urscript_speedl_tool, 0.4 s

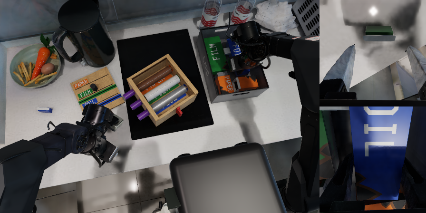R 312 701 379, 15 95 28, 97 -20 16, 46. L -178 682 66, 0 100 0, 85 0 -53, 61. Camera 743, 0 96 29, 100 0 0

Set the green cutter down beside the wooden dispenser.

speedl(in_tool([-0.002, 0.002, 0.003, 0.01, -0.02, 0.01]), a=5) # right
rq_move(112) # right
speedl(in_tool([0.000, 0.000, 0.000, 0.00, 0.00, 0.00]), a=5) # left
rq_move(99) # left
